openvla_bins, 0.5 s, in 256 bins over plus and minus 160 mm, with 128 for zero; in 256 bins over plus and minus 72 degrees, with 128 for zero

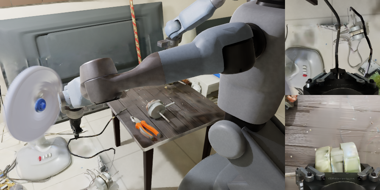R 150 -98 1458, -7 88 47, -55 -42 72, 93. L -319 206 1164, -17 69 71, 46 69 -56, 6. Camera 1196, 0 -85 -53

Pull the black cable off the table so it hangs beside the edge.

128 128 128 128 128 128 129 98 211 121 123 118 137 0
